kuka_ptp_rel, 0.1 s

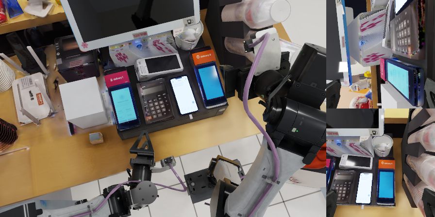R joints -39 66 114 -90 -32 -26, 203 -280 460, 82 2 -56, 2 -100 0, 89. L joints -88 68 18 34 -67 74, 161 -25 194, 93 -36 -12, -11 3 -99, 89. Camera -26 -26 963, 33 -10 -94, -28 -96 0

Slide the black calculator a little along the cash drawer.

R: GRIP(89.6)
L: PTP_REL {A1 -0.05, A2 0.05, A3 -0.05, A4 0.19, A5 -0.10, A6 0.04}
L: GRIP(89.6)
